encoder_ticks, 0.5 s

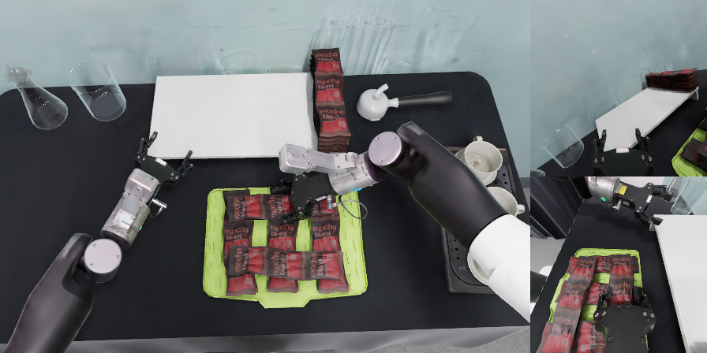R joints 63 26 -80 -54 34 3 59, 479 -4 55, -7 74 -66, 100 8 -2, 52. L joints -11 35 27 -82 -15 -6 1, 571 219 111, 94 -32 -12, -34 -87 -36, 69. Camera 149 1 862, 43 3 -90, 3 -100 -2
2761,2340,1134,1430,2431,2080,2715,52,1921,2443,2352,1116,1881,1975,2058,69

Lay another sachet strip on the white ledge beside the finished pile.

2684,2433,1251,1151,2596,2409,2271,11,1921,2443,2352,1116,1881,1975,2058,69
